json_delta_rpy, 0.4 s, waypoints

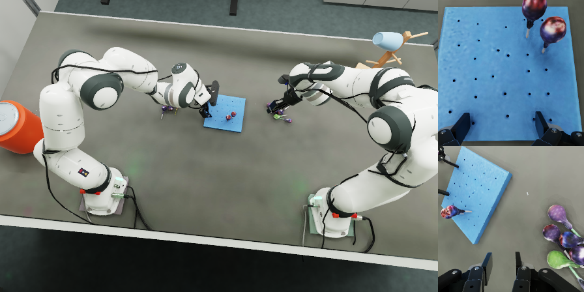R 409 -226 103, -13 53 -83, 44 -72 -53, 33. L 429 73 18, -1 -37 -93, -100 5 0, 85. Camera -200 -5 1206, 34 2 -94, 9 -100 2

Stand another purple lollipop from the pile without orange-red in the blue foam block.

{"right": {"position": {"x": -11.4, "y": -95.7, "z": -8.5}, "rotation": {"roll": -4.7, "pitch": -25.7, "yaw": 22.9}, "grip": 0.38}, "left": {"position": {"x": 1.2, "y": 2.0, "z": -0.1}, "rotation": {"roll": 0.1, "pitch": 0.0, "yaw": -0.1}}}
